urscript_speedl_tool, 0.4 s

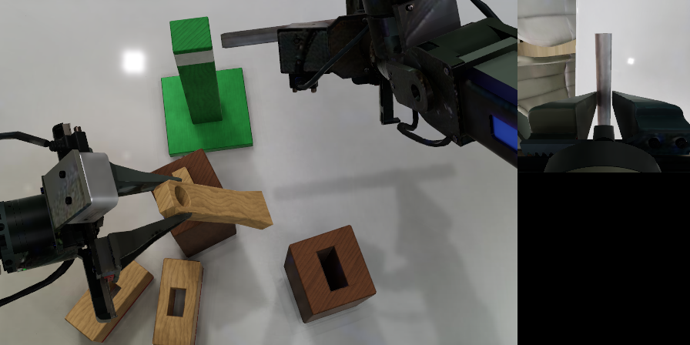R 114 601 344, -8 77 63, 10 63 -77, 16. L -74 541 137, 92 27 29, -30 1 95, 30. Camera 802, 0 96 29, 100 0 0

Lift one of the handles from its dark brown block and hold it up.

speedl(in_tool([-0.022, 0.000, -0.001, 0.00, 0.00, 0.00]), a=5) # right
rq_move(255) # right
speedl(in_tool([0.000, 0.000, 0.000, 0.00, 0.00, 0.00]), a=5) # left
rq_move(255) # left
